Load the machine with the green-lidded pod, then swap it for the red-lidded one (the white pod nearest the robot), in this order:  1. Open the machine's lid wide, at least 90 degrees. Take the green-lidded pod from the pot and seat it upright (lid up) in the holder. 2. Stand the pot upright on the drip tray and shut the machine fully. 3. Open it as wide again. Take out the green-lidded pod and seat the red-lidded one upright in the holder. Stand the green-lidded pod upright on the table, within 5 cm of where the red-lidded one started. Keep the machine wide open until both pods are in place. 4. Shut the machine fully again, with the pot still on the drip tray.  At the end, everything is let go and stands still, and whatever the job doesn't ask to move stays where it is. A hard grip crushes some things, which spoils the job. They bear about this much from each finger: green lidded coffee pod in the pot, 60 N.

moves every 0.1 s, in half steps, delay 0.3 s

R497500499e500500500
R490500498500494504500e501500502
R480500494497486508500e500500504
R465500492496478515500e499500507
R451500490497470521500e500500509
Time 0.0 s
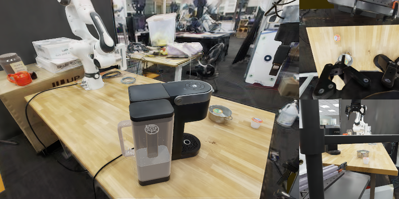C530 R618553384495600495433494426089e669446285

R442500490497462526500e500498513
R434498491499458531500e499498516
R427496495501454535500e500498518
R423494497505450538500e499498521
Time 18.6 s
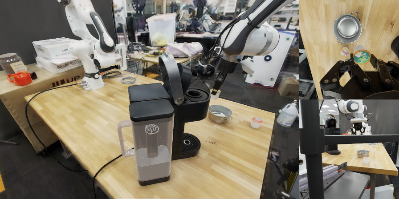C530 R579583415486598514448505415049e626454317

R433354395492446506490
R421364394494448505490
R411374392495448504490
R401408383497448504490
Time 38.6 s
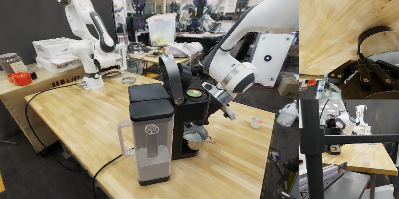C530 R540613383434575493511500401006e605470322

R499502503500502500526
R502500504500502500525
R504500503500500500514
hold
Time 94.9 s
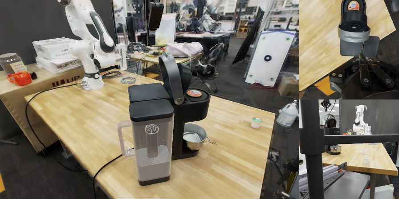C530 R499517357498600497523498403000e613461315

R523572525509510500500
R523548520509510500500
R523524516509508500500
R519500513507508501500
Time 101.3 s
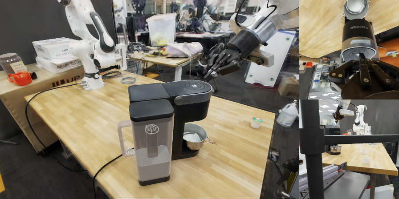C530 R548549370431571487518500402000e656444297

R609422515501502479540
R611422505500502480540
R605430497498502481540
R574456489495502485540
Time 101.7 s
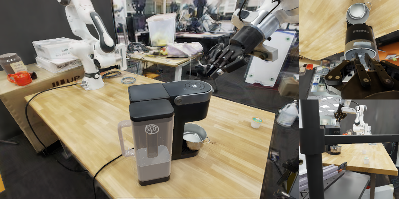C530 R554546374435575489519502402028e659444295

R548480484493500490536
R527498483494500492526
R519506484492500493516
R516508488494500492507
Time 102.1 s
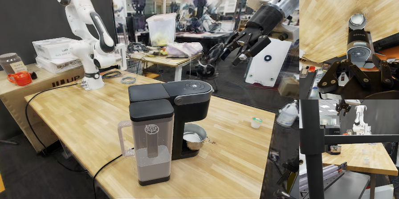C530 R566535376439579492518504402067e667445287

R517504490494500492500
R514502493495500494500
R509498496
R504494498
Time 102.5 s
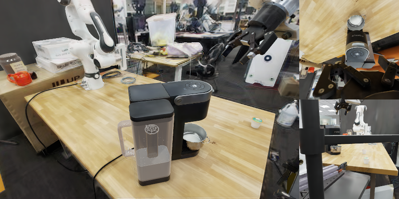C530 R568535375441580491519502402088e668445286

R499494498
R496494500
R496496502
R496498502
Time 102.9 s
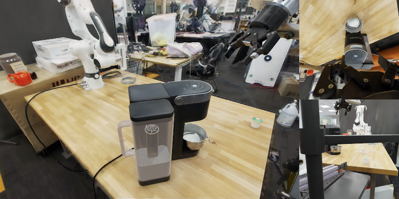C530 R569536374442581489518500402088e668446286

hold
hold
hold
hold
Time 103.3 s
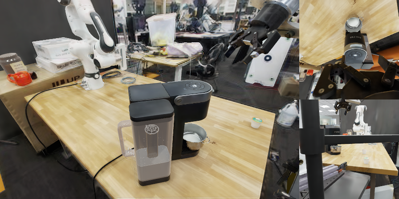C530 R569535374442581489518500402088e668446285

hold
hold
hold
hold
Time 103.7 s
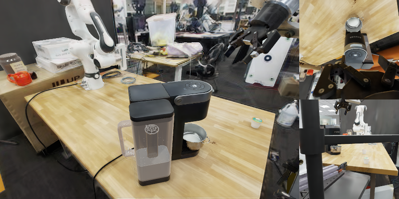C530 R569535374442581489518500402088e668446285

hold
hold
hold
hold
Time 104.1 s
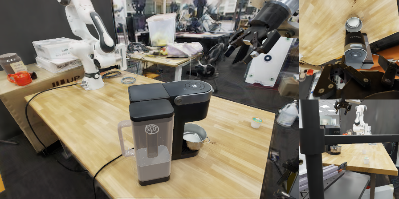C530 R569535374442581489518500402088e668446285

hold
hold
hold
hold
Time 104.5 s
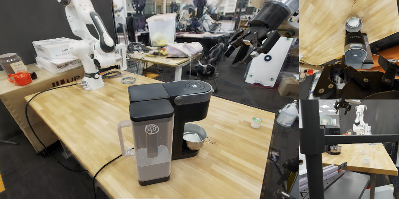C530 R569535374442581489518500402088e668446285

done
